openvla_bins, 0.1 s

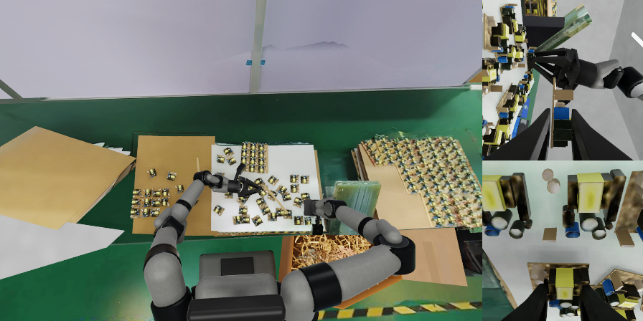R 311 209 1150, 1 16 99, -100 -2 1, 23. L 78 125 1124, 99 10 -5, 0 -43 -91, 16. Camera 1163, 1 -40 -91

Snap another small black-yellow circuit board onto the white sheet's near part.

128 129 131 128 128 128 0 128 128 128 128 128 128 0
